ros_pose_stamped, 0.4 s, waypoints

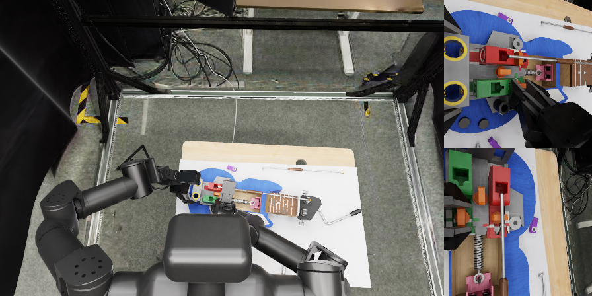R 305 -39 112, 48 -1 -88, -12 -99 -5, 25. L 350 70 123, -7 -60 -79, -99 11 0, 88. Camera 59 -16 1364, 36 -1 -93, 3 -100 2
right_pose: {position: {x: 0.3047, y: -0.0392, z: 0.1120}, orientation: {x: -0.967, y: 0.066, z: -0.246, w: 0.011}}
right_gripper: {position: 0.0255}
left_pose: {position: {x: 0.3495, y: 0.0696, z: 0.1235}, orientation: {x: 0.630, y: -0.707, z: 0.214, w: 0.239}}
left_gripper: {position: 0.0880}

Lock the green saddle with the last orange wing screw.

right_pose: {position: {x: 0.3038, y: -0.0392, z: 0.1115}, orientation: {x: -0.967, y: 0.066, z: -0.246, w: 0.011}}
right_gripper: {position: 0.0405}
left_pose: {position: {x: 0.3496, y: 0.0698, z: 0.1236}, orientation: {x: 0.630, y: -0.707, z: 0.214, w: 0.240}}
left_gripper: {position: 0.0469}
